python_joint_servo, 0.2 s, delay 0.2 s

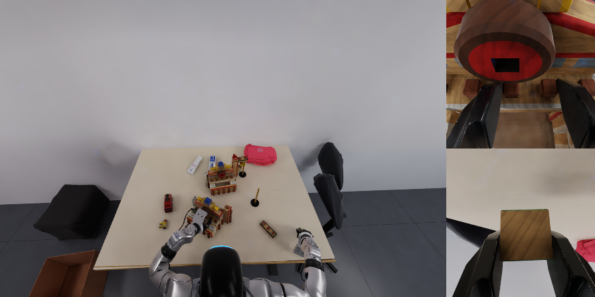R joints -1 -83 1 19 -86 -30 8, 277 -425 48, 63 -28 -72, 42 91 2, 31. L joints -35 43 -13 -30 -70 61 25, 322 76 94, 74 -44 -51, -51 -86 0, 45. Camera -61 -8 1004, 70 1 -72, 2 -100 1
right.servo_j([-0.020, -1.448, 0.014, 0.329, -1.498, -0.522, 0.142])
right.gripper.move(0.031)
left.servo_j([-0.619, 0.751, -0.229, -0.518, -1.222, 1.063, 0.440])
left.gripper.move(0.045)

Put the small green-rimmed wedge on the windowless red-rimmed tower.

right.servo_j([-0.016, -1.460, 0.004, 0.353, -1.503, -0.513, 0.132])
right.gripper.move(0.000)
left.gripper.move(0.000)
